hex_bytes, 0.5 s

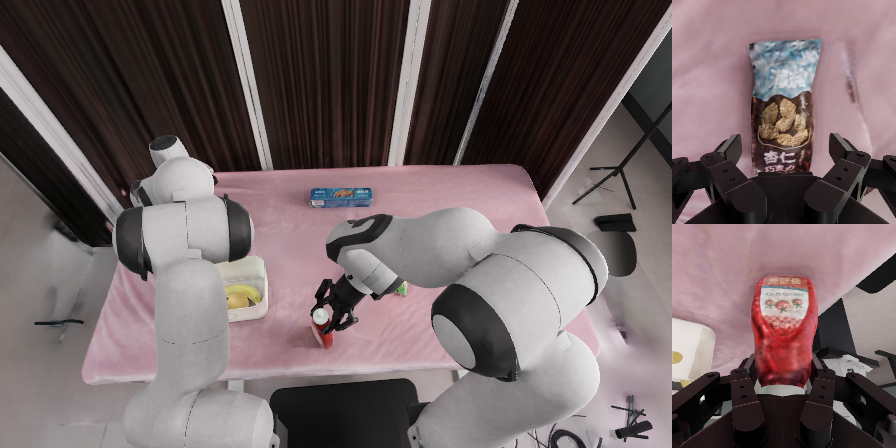R -60 977 379, -61 70 -37, 52 0 -85, 48. L -453 1017 738, -1 100 0, 81 0 -58, 85. Camera 1102, -2 82 57, 100 2 0

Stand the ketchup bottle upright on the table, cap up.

7EC8047FD8017F37FC155800800800800800800000
